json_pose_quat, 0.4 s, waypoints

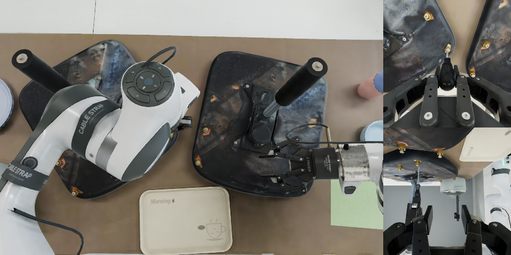R 449 -181 238, -7 91 -42, -100 -7 1, 45. L 548 75 217, -3 2 -100, 3 -100 -2, 26. Camera 450 15 874, 15 -1 -99, 1 -100 1
{"right": {"position": [0.449, -0.181, 0.238], "rotation": [0.366, -0.615, 0.575, 0.397], "gripper": 0.045}, "left": {"position": [0.548, 0.075, 0.217], "rotation": [0.010, -1.000, -0.016, 0.017], "gripper": 0.026}}

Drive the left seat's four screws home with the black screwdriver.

{"right": {"position": [0.450, -0.181, 0.238]}, "left": {"position": [0.547, 0.076, 0.222], "rotation": [0.002, -1.000, -0.028, 0.006], "gripper": 0.000}}
